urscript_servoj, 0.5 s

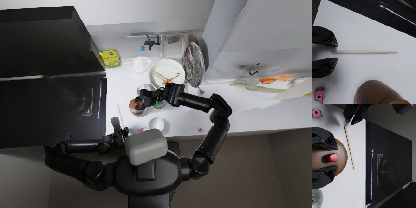R joints 100 -139 -96 -111 -61 38 27, 410 78 150, 1 75 -66, 100 0 1, 38. L joints 116 110 71 -154 110 -18 88, 260 188 48, 40 10 -91, 24 -97 0, 25. Camera 77 -49 1219, 29 -1 -96, -7 -100 -1
servoj([1.7438, -2.4326, -1.6771, -1.9439, -1.0636, 0.6681, 0.4717]) # right
rq_move(151) # right
servoj([2.0260, 1.9284, 1.2363, -2.6893, 1.9119, -0.3216, 1.5276]) # left
rq_move(187) # left

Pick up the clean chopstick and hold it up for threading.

servoj([1.7133, -2.3870, -1.6904, -1.9756, -1.0922, 0.6901, 0.4922]) # right
rq_move(149) # right
servoj([2.0347, 1.9427, 1.2317, -2.6503, 1.9077, -0.3218, 1.5013]) # left
rq_move(188) # left
